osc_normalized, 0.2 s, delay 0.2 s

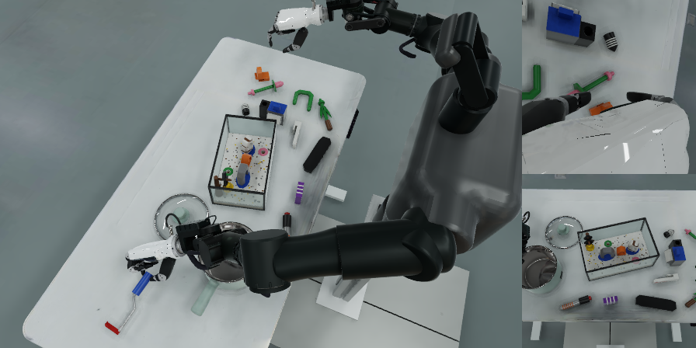R 485 -347 203, 28 44 -85, 90 20 39, 37, tips -29 95 192, -31 166 205, -32 117 142, -51 122 141, -69 129 139. L 522 410 39, 8 58 -81, 99 -17 -2, 21, tips 12 104 199, 12 157 208, 20 115 147, 38 118 146, 56 125 146. Camera 148 525 1002, 21 -46 -86, -91 -41 0

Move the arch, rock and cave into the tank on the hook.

[0.000, 0.000, 0.000, 0.000, 0.000, 0.000, 0.22, 0.000, 0.000, 0.000, 0.000, 0.000, 0.000, 0.000, 0.000, 0.000, 0.000, 0.000, 0.000, 0.000, 0.000, 0.000, 0.004, 0.006, -0.041, 0.019, 0.006, 0.004, 1.00, 0.000, 0.000, 0.000, 0.000, 0.000, 0.000, 0.000, 0.000, 0.000, 0.000, 0.000, 0.000, 0.000, 0.000, 0.000]
